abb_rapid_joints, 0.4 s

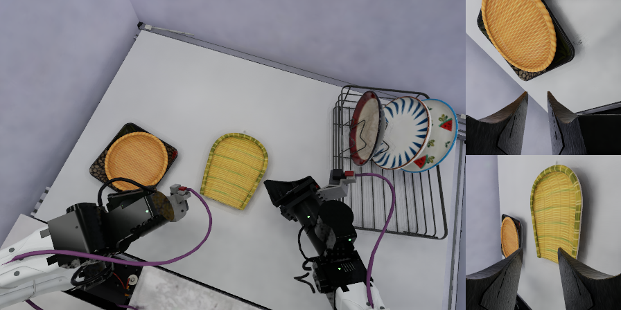R joints 30 84 36 23 -10 62, 325 -49 133, 69 59 -41, -1 -56 -83, 39. L joints -45 60 48 -63 -32 20, 186 266 140, 52 23 -82, -70 -44 -56, 22. Camera 155 -5 774, 31 11 -94, 33 -94 0
T_ROB_R: MoveAbsJ [29.8,83.7,36.4,22.9,-10.2,61.6], vmax, fine, tool0;
T_ROB_R: g_MoveTo 39.5;
T_ROB_L: MoveAbsJ [-44.9,60.1,47.9,-63.4,-32.1,19.6], vmax, fine, tool0;
T_ROB_L: g_MoveTo 22.3;

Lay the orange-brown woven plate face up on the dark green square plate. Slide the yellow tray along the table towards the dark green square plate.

T_ROB_R: MoveAbsJ [29.8,83.8,36.9,16.7,-10.0,59.9], vmax, fine, tool0;
T_ROB_R: g_MoveTo 40.2;
T_ROB_L: MoveAbsJ [-45.7,59.9,48.8,-68.6,-33.1,17.4], vmax, fine, tool0;
T_ROB_L: g_MoveTo 22.2;
